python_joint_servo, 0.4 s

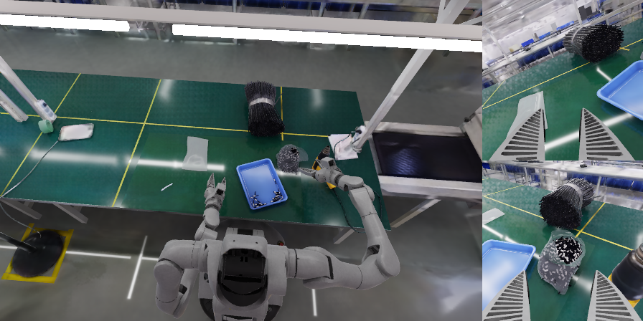R joints -77 -69 6 -105 54 -38 26, 602 -325 182, 68 43 -59, 54 -84 1, 105. L joints 102 10 18 -141 23 45 6, 504 173 138, 93 3 -38, -12 -91 -39, 58. Camera -175 7 1374, 55 3 -84, 8 -100 1
right.servo_j([-1.335, -1.213, 0.108, -1.839, 0.950, -0.664, 0.458])
right.gripper.move(0.105)
left.servo_j([1.779, 0.174, 0.314, -2.464, 0.400, 0.787, 0.100])
left.gripper.move(0.058)

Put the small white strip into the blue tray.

right.servo_j([-1.499, -1.189, 0.231, -1.757, 0.874, -0.564, 0.562])
right.gripper.move(0.093)
left.servo_j([1.899, -0.007, 0.181, -2.368, 0.277, 0.568, 0.271])
left.gripper.move(0.069)
